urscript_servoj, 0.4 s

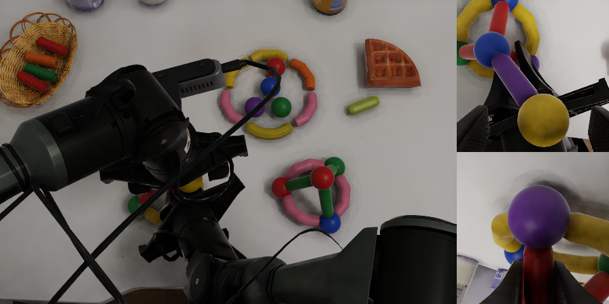R joints 77 124 -58 -94 38 -61, 221 83 49, 68 31 -67, -59 77 -25, 17. L joints -51 92 -65 3 60 -63, 210 67 172, 9 -8 -99, 18 -98 9, 63. Camera -2 4 805, 36 1 -93, 2 -100 -1
servoj([1.3355, 2.1566, -1.0196, -1.6488, 0.6680, -1.0688]) # right
rq_move(212) # right
servoj([-0.8939, 1.6119, -1.1396, 0.0500, 1.0446, -1.1072]) # left
rq_move(94) # left

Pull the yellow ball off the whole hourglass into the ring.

servoj([1.3305, 2.1575, -1.0158, -1.6534, 0.6658, -1.0655]) # right
rq_move(243) # right
servoj([-0.9010, 1.6317, -1.1203, 0.0417, 1.0134, -1.1082]) # left
rq_move(93) # left
